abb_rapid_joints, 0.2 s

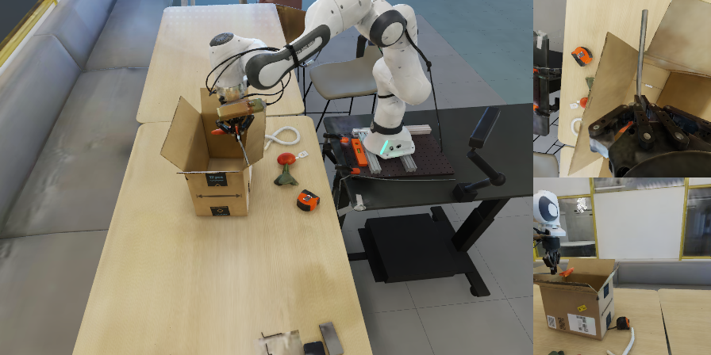R joints 22 22 -6 -89 7 108 92, 623 215 337, -7 7 -100, 97 22 -5, 9. Camera 578 1097 1104, -4 -67 -74, -100 6 0
MoveAbsJ [22.5,21.8,-6.0,-88.6,6.7,107.6,91.7], vmax, fine, tool0;
g_MoveTo 8.7;

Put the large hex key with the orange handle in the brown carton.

MoveAbsJ [20.5,23.8,-6.4,-88.0,7.9,108.2,90.8], vmax, fine, tool0;
g_MoveTo 0.0;
